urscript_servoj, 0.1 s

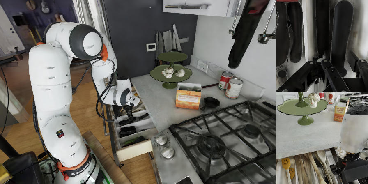R joints 0 15 15 -151 -18 167 56, 396 136 -123, 0 0 -100, 42 91 0, 38. Camera 28 -482 592, 50 66 -56, 75 -65 -10
servoj([0.0050, 0.2658, 0.2614, -2.6354, -0.3105, 2.9127, 0.9754])
rq_move(147)

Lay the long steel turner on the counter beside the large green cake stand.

servoj([0.0044, 0.2575, 0.2632, -2.6388, -0.3084, 2.9076, 0.9757])
rq_move(157)
